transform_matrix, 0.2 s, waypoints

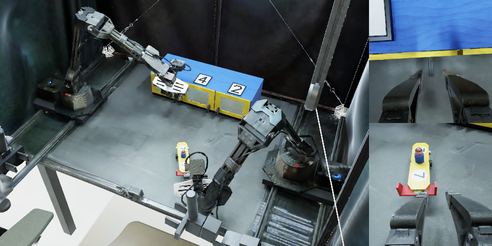R -186 -160 61, 83 44 -35, 48 -88 2, 23. L 177 86 56, 45 -1 -89, -4 -100 -1, 28. Camera -963 -468 1076, 67 30 -68, 41 -91 0
right matrix: 0.299 0.479 0.825 -0.186 0.182 -0.878 0.443 -0.160 0.937 0.018 -0.350 0.061; gripper: 0.023
left matrix: 0.890 -0.040 0.455 0.177 -0.039 -0.999 -0.012 0.086 0.455 -0.007 -0.891 0.056; gripper: 0.028

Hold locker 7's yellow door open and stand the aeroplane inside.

right matrix: 0.302 0.474 0.827 -0.177 0.179 -0.881 0.439 -0.155 0.936 0.016 -0.351 0.059; gripper: 0.022
left matrix: 0.890 -0.036 0.455 0.180 -0.034 -0.999 -0.013 0.086 0.455 -0.004 -0.890 0.049
